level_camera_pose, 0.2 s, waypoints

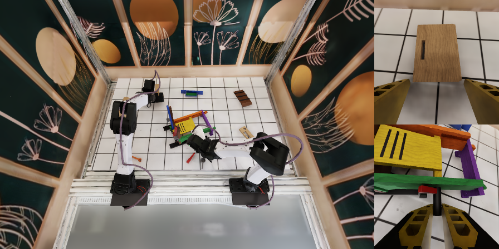R 62 899 424, -10 73 68, 92 -19 34, 14. L -243 918 751, -6 77 63, 100 1 8, 92. Camera 951, -1 86 51, 100 1 0
R516725356490573568592481534014 L439729438494577563600501508092

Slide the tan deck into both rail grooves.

R516725356491573568592480533000 L440726441494573569600500509093
